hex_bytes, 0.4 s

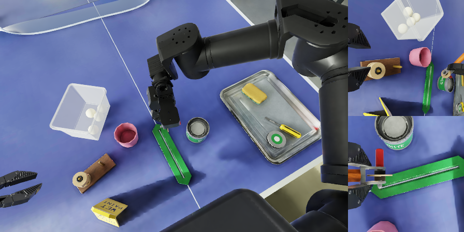R -33 649 309, 5 100 1, -98 5 -21, 33. L -419 605 71, 56 71 44, 62 0 -79, 34. Camera 756, 0 90 43, 100 0 0

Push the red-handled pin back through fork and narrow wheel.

7F59489E97A07C053AFFF800800800800800800B00
